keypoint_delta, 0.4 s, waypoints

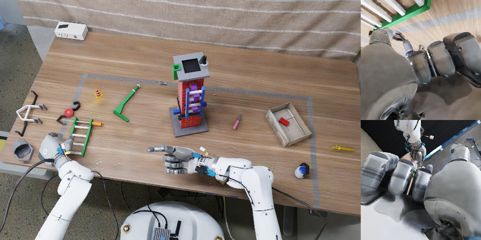R -87 908 376, -90 -42 -15, 44 -86 -24, 49, tips -54 -133 235, -51 -193 236, -20 -143 134, 1 -143 131, 21 -149 124. L -452 1064 501, 6 83 55, -99 -1 13, 25, tips -64 148 218, -64 181 219, -32 149 122, -11 151 120, 9 156 112. Camera 1116, 0 88 48, 100 0 0

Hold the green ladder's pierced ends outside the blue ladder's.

R477521491512453497540455530t500500500i500501500m500500500 L500501500496500499505500498t500500500
